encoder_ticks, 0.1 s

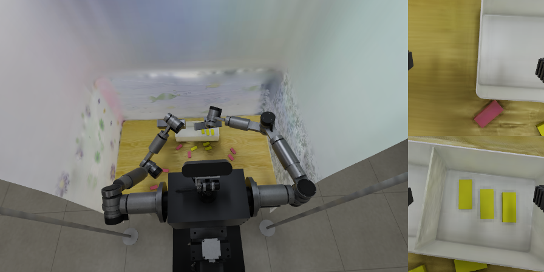R joints -5 105 -11 -51 65 66 68, 544 -27 118, 49 6 -87, 11 -99 0, 92. L joints -126 -106 129 -88 3 110 -39, 531 178 125, 34 1 -94, -3 -100 -3, 91. Camera -182 24 1338, 47 -3 -88, -6 -100 0
1994,3238,1924,1468,2783,2798,2823,92,620,845,3518,1051,2079,3302,1608,91

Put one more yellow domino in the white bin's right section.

2015,3220,1924,1423,2791,2814,2844,92,615,841,3518,1034,2079,3325,1606,92
